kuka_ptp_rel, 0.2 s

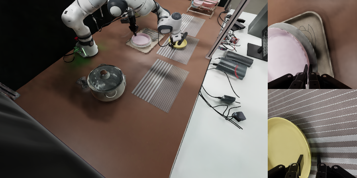R joints 19 58 19 -76 3 146 32, 650 -48 31, 6 38 -92, -15 -91 -39, 30. L joints -48 40 -28 -103 58 139 -5, 257 -121 59, 34 -12 -93, -88 30 -36, 5. Camera 825 -1094 762, -28 47 -84, 86 52 0

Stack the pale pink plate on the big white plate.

R: PTP_REL {A1 -0.10, A2 0.13, A3 0.12, A4 0.19, A5 -0.22, A6 -0.10, A7 0.08}
R: GRIP(30.3)
L: PTP_REL {A1 0.05, A2 -0.12, A3 -0.01, A4 -0.15, A5 0.00, A6 0.04, A7 -0.02}
L: GRIP(0.1)
